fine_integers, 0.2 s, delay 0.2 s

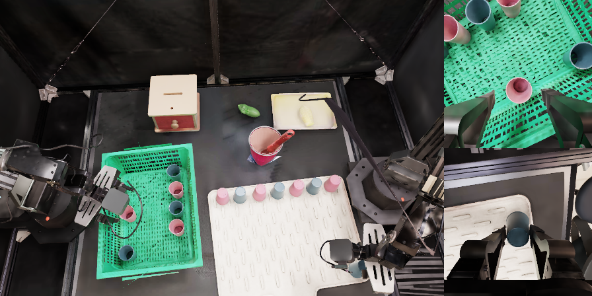R -214 -342 74, -8 4 -100, -99 11 8, 31. L -37 273 107, -8 -32 -95, -90 42 -7, 52. Camera -305 1 968, 45 0 -90, -5 -100 -2
-21389,-34179,7403,20680,-23176,-1261,3099,-3732,27269,10690,15390,-24411,3366,5226

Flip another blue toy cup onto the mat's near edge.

-21517,-34202,5349,20768,-23429,-182,2496,-3679,27165,6160,16445,-26133,838,5258
